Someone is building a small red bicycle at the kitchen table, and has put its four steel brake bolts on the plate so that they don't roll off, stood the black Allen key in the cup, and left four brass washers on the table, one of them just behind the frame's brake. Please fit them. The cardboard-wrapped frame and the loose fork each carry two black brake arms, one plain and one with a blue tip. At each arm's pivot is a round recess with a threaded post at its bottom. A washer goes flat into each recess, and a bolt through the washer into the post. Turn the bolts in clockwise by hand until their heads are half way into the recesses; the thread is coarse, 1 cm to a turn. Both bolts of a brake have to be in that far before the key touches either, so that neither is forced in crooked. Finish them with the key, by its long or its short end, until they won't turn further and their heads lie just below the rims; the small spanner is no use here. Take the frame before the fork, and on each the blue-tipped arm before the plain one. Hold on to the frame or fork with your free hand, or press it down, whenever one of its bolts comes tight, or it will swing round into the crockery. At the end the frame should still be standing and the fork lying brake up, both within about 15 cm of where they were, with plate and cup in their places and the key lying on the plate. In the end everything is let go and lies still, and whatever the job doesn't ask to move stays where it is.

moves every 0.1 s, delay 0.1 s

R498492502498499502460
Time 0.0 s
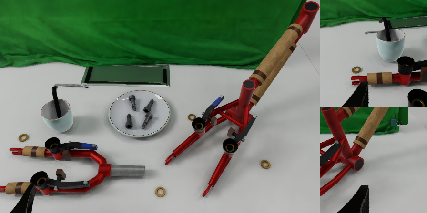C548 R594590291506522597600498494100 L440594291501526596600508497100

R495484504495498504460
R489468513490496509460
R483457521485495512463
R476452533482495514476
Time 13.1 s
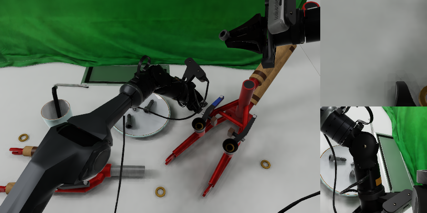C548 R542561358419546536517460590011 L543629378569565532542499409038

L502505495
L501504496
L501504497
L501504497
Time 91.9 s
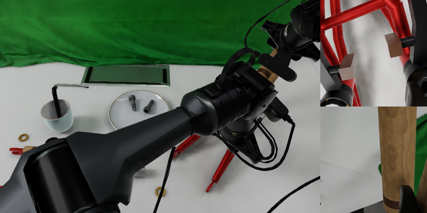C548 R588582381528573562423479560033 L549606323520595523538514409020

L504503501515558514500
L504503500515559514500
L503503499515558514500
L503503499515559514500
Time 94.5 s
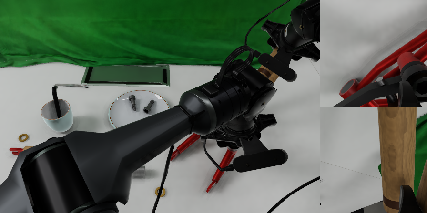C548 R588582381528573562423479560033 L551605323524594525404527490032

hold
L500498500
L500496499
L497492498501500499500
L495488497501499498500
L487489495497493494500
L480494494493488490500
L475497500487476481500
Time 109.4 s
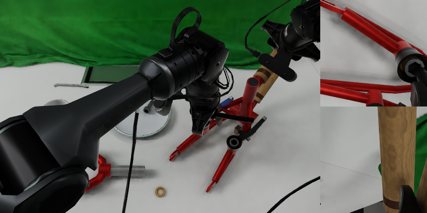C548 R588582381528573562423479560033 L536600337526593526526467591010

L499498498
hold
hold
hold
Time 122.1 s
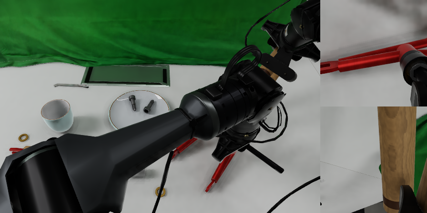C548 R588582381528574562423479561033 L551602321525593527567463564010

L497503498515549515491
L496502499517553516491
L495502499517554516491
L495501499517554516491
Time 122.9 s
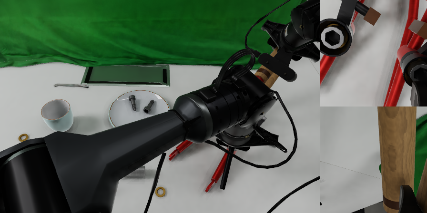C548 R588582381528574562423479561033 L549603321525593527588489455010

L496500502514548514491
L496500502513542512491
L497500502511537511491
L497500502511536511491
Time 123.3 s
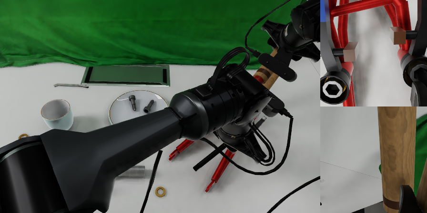C548 R588582381528574562423479561033 L548603321525593527552510415010

L497499501511536511491
L497499502511535511491
L498499502510535511491
L498499502510535511491
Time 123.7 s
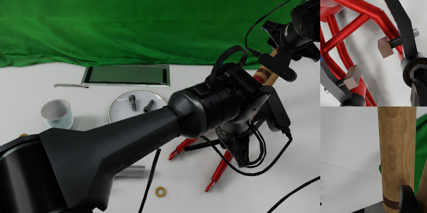C548 R588582381528574562423479561033 L548603322526593527513525404010

L498499502510535511491
L498499502511535511491
L500500500500500500491
L500500500500500500491
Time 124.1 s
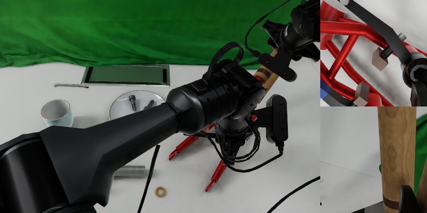C548 R588582381528574562423479561033 L548603323527593526482531407010

hold
hold
L499500501501503501491
R500499501500500500528 L499500500498492498491
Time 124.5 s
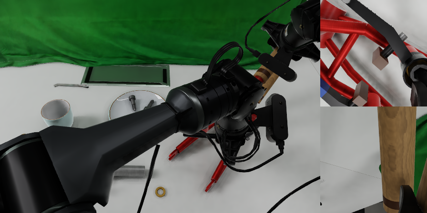C548 R588582381528574562423479561033 L548603323527593526485530406010

R500500501500500500528 L500500499494481495491
R502500500500501500516 L500500499495482495527
R506500499 L499500500497488496527
R506500499 L500500499499494498519
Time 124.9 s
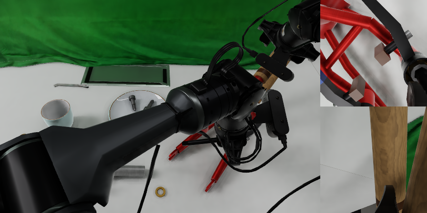C548 R586582381527573563422478559059 L548603323526593526498527404025

R506500499 L500500499499496499500
R505500499 L501498499499497499500
R505500499 L501498499
R504500499 L501498499
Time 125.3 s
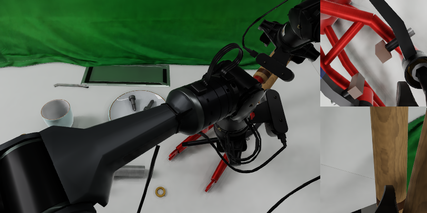C548 R586582381527573562422478559059 L548604323526593526501526404036

R503500499
R502500499
L500495498
L498492497
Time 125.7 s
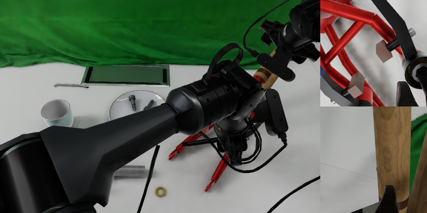C548 R587582381527573562423478560059 L548604323526593526503526404036

R499496496 L495484494
R496491492 L492476492
R490482486501501501500 L485473499500499499500
R483472481503502503500 L479474506499497498500
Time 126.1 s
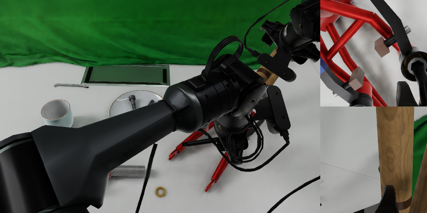C548 R588582380528574561424479561059 L546599322526593526503526404036

R463476492508509516500 L464482526498493496500
R446484504512515527500 L449491542496489494500
R429502513513524540500 L437498552496486492500
R413517519512527548500 L434499555497485490500
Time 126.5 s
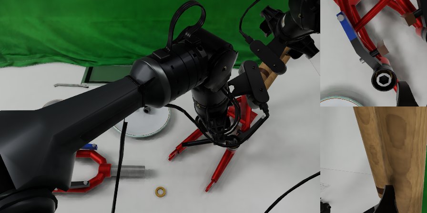C548 R580574378526572564438462568060 L534593330528592527513524404036

R399535516509529554500 L431497551499484489500
R399548511503530555500 L429496548500484489500
R409544503500532552468 L426496542502482489500
R414538499499533550468 L423497538503481489500
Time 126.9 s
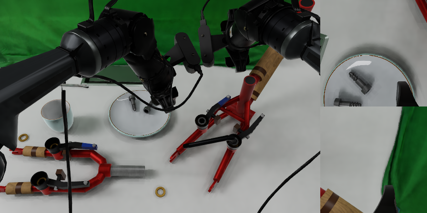C548 R550586382508576564494436577053 L510593347532590530534519408036

R417538493496533548483 L421499532503480490500
R417540489494533547500 L419500528503480491500
R417542482490534546500 L417503521504479491500
R417543478488535545500 L415505516504479492500
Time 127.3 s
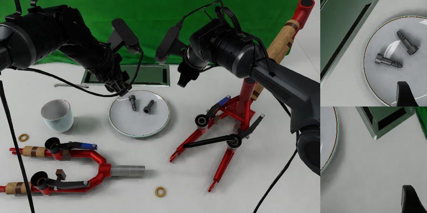C548 R525600379495580559554452569029 L483593357533586540557516419036

R420543473486535543500 L414509508504477493500
R423543470485535541500 L414511502503476494500
R439533474488528532500 L415516493502476495500
R453523479490521524500 L416520487501476495500
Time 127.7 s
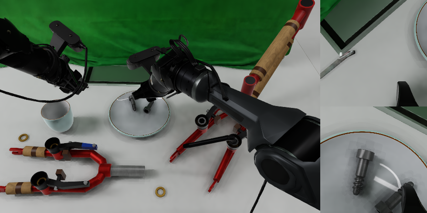C548 R502616370483584551591493542029 L454596359527582550577513438036

R471509488495511514500 L420528476499475496500
R484500496499505508500 L425534469497475496500
R491496499501501505500 L439541461494478496500
R492496500501499503500 L451546456491480495500
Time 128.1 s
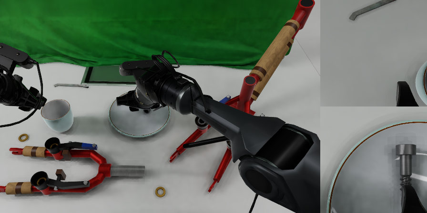C548 R494621365479585549596508527029 L428606351516583554592507462036

R492496500501499503500 L469539462492486496500
R493496499 L482530470493491497500
R494498499 L491517484497495499500
R495498499 L496509492499497499500
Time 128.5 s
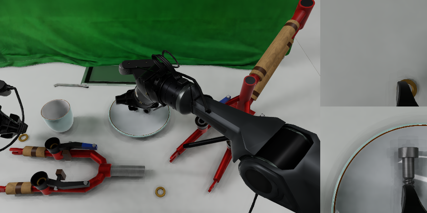C548 R493621366477584549596510527029 L418618339511587548597500476036

R497499499 L497504497
L498503497
L498503497
L498503497
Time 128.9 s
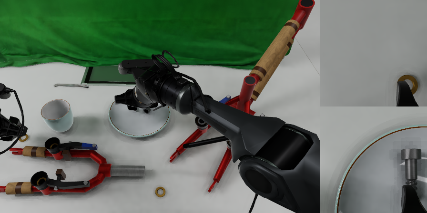C548 R492621366477584549596511527029 L418619338511587548597500477036

L498502498
L499502499
hold
hold
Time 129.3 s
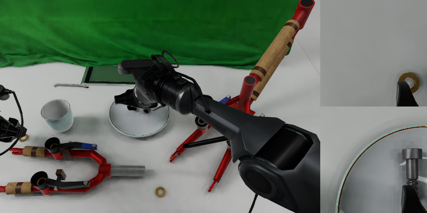C548 R492621366476584549596511527029 L417619338511587548598500478036

hold
hold
R498503503499502503500 L500504501
R495506506499504506500 L500508501
R492512511498506509500 L499516503499500500500
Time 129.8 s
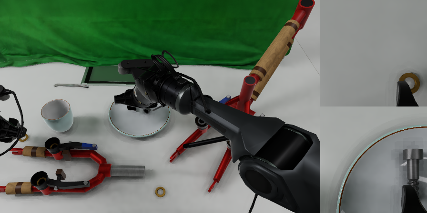C548 R492621366475583549596512527029 L417620338511587548598500478036

R491518515497507510500 L499523504498499500500
R495518514498506507500 L500525506
R499515512498504504500 L501523506
R502508508499503502500 L502517505
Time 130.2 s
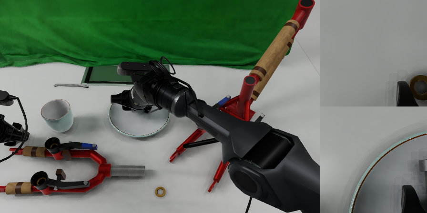C548 R488626369471582549595521522029 L416626339510588547598499480036

R503503505 L503511504
R505504503 L503506503
R505503503 L504504502
R505503503 L504504501
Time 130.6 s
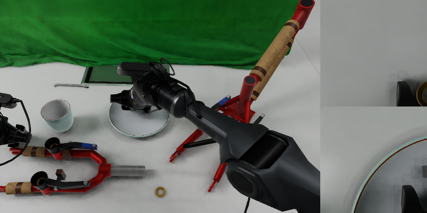C548 R487626370470582549595522521029 L416629340510587548598500480036

R505503503 L504504500
R505503502 L504504500
R504503501 L504504500
R503503500 L504503500
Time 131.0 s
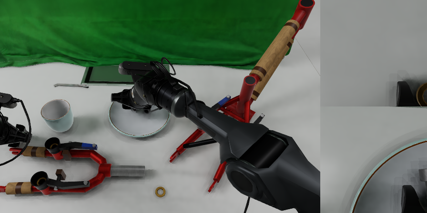C548 R488626370470581550595523520029 L416629341510587548598500481036

R502503499 L503503500
R501503499 L503503499
R501503499 L503503499
R501502499 L503503499
R501502499 L502503499
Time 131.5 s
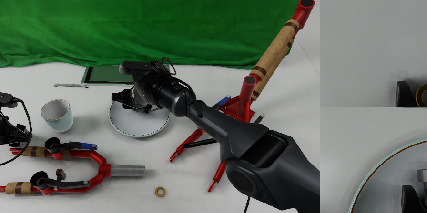C548 R488626371470581550595523520029 L416629341510587548598500480036

R501502499 L502503499
R501502499 L502503499
R501502499 L502503499
R501502499 L502503499
L502503499
L502503498
L502503498
L501503498
R500501500 L501500498
R500500500 L502497498
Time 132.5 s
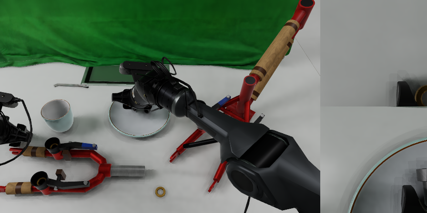C548 R488626370470582550595523520029 L416629341510587548598500480036

L501497498
L501497499
R500500500500500500477 L501498499500501499483
R500500500500500500477 L500498499500501499483
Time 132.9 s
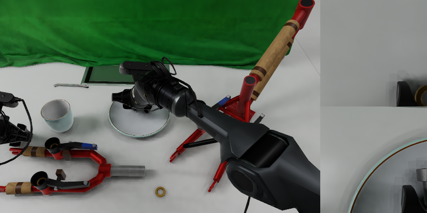C548 R488626370470582549595523520023 L417629341509587548598500480032

R498499500500499500491 L499498499500501500491
R498498500 L499497499
R498498500 L499498499
R498498500 L500498499
